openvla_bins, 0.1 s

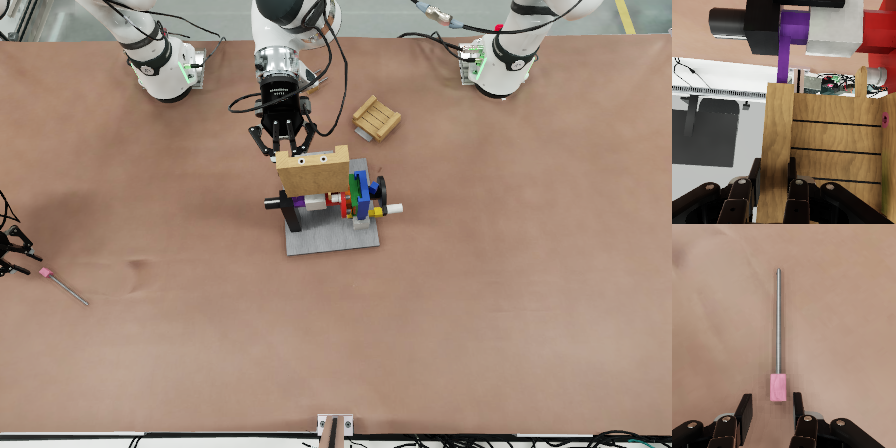R -792 105 923, 40 53 75, -54 79 -27, 38. L -97 -108 707, 9 100 0, 99 -9 8, 24. Camera 932, -2 -34 -94

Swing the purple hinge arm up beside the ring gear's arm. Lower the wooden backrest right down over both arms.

129 129 130 128 128 128 110 128 128 128 128 128 128 1
